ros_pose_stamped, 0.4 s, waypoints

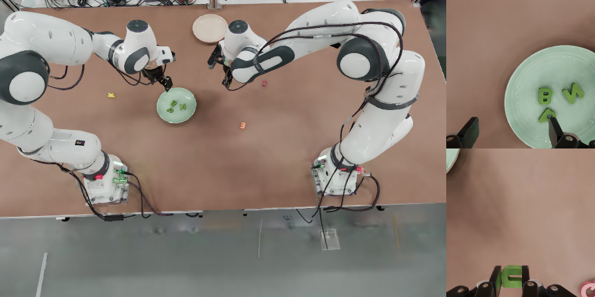R 389 -54 100, 0 7 -100, 90 -43 -3, 23. L 365 269 121, -1 1 -100, -50 -87 0, 74. Camera -279 -1 1122, 31 -1 -95, -3 -100 0
right_pose: {position: {x: 0.3893, y: -0.0538, z: 0.1005}, orientation: {x: -0.845, y: -0.533, z: -0.020, w: 0.028}}
right_gripper: {position: 0.0231}
left_pose: {position: {x: 0.3649, y: 0.2693, z: 0.1213}, orientation: {x: -0.967, y: 0.256, z: 0.007, w: 0.004}}
left_gripper: {position: 0.0738}

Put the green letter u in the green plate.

right_pose: {position: {x: 0.3785, y: 0.0622, z: 0.0895}, orientation: {x: -0.848, y: -0.528, z: -0.041, w: 0.027}}
right_gripper: {position: 0.0003}
left_pose: {position: {x: 0.3950, y: 0.4103, z: 0.1918}, orientation: {x: -0.966, y: 0.257, z: 0.002, w: -0.002}}
left_gripper: {position: 0.0838}
